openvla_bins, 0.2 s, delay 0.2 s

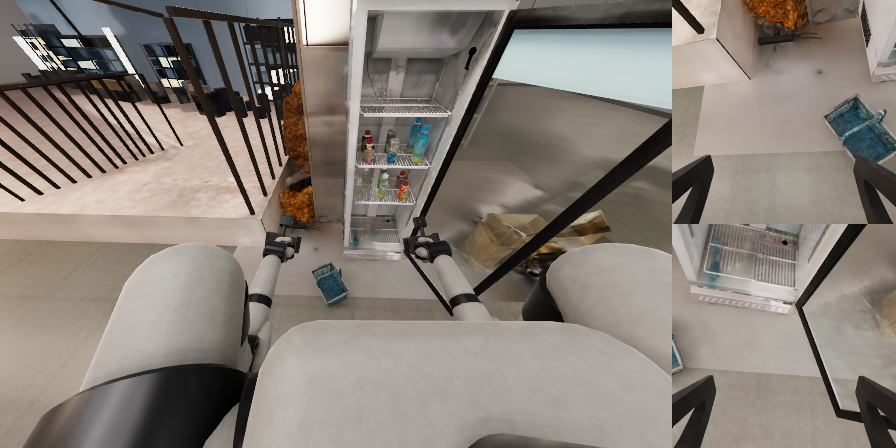R 351 77 809, 16 -3 99, 97 -18 -17, 89. L -219 71 810, -13 -5 99, 97 18 14, 89. Base. Camera 1456, 0 -70 -71

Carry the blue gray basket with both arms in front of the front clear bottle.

128 128 128 128 128 128 253 128 128 128 128 128 128 252 136 130 128
